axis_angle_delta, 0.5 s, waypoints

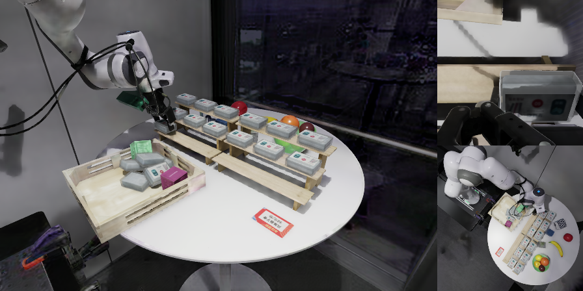R 635 273 64, 25 4 -97, -7 100 2, 76. Camera 200 -490 453, 60 64 -49, 73 -69 -1

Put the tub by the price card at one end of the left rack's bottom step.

position: 0.3 -0.4 0.0; rotation: -0.91 -0.32 -0.28 1.7; gripper: 3.7
